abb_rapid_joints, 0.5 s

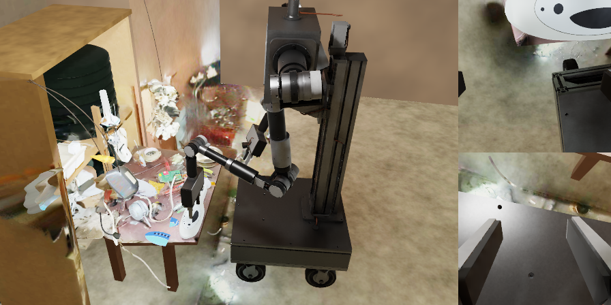R joints 63 -97 -119 -104 -25 60 16, 225 -82 169, 38 9 -92, 22 -97 0, 37. L joints -82 -96 118 -107 9 102 -16, 416 284 167, 0 0 -100, -17 -99 0, 82. Torso joints 492. Base. Camera 153 1535 1319, 8 -82 -56, -100 -9 0
T_ROB_R: MoveAbsJ [62.6,-97.1,-119.3,-103.6,-24.9,60.1,15.6], vmax, fine, tool0;
T_ROB_R: g_MoveTo 37.5;
T_ROB_L: MoveAbsJ [-81.6,-95.6,118.1,-106.6,8.8,101.8,-15.8], vmax, fine, tool0;
T_ROB_L: g_MoveTo 81.9;
Set_torso [492.0];
Set_base [0.0,0.0,0.0];

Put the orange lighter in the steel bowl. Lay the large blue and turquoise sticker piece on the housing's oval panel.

T_ROB_R: g_MoveTo 37.6;
Set_base [24.2,-1.3,0.0];
